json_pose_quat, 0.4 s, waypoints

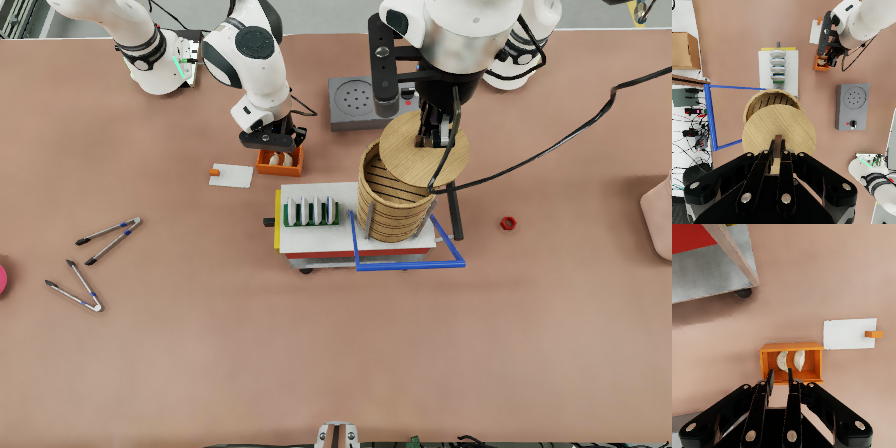R 296 -129 83, 0 0 -100, -12 -99 0, 27. L 511 153 454, -1 2 -100, -100 -3 1, 13. Camera 829 27 933, -35 -2 -94, 0 100 -2
{"right": {"position": [0.296, -0.129, 0.083], "rotation": [0.002, 0.998, -0.059, -0.001], "gripper": 0.027}, "left": {"position": [0.511, 0.153, 0.454], "rotation": [0.002, -0.716, 0.698, 0.009], "gripper": 0.013}}

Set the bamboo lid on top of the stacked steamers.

{"left": {"position": [0.526, 0.141, 0.445], "rotation": [0.000, -0.721, 0.693, 0.002], "gripper": 0.000}}
